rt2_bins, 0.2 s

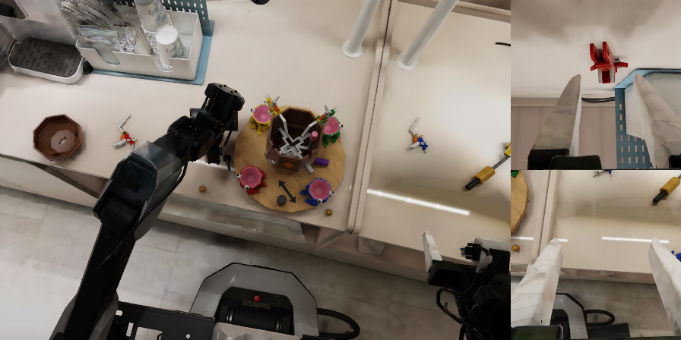R 297 -308 221, 79 2 -62, 3 -100 0, 70. L 551 182 47, 63 9 -77, -13 99 0, 45. Camera 164 24 935, 27 5 -96, 17 -99 0

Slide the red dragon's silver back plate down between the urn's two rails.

0 128 128 128 128 128 128 73 128 128 126 128 128 128 137
